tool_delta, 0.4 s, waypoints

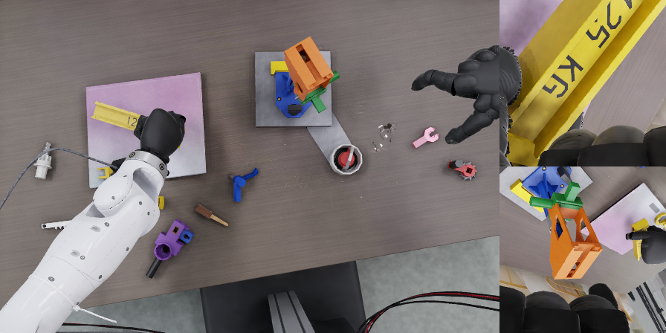R 291 777 150, -59 63 -50, 45 -26 -86, 73, tips -18 -97 203, -8 -192 200, -3 -123 118, 10 -123 107, 23 -120 99. L -195 1076 163, -20 97 15, 27 -9 96, 33, tips -24 118 198, -23 162 196, -27 122 116, -12 121 111, 6 120 104. Camera 1167, 0 100 8, 100 0 0

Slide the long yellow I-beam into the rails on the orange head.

R500500500500500500502t501500500i500500500l500500500 L372477413449479506467t500500500i500500500
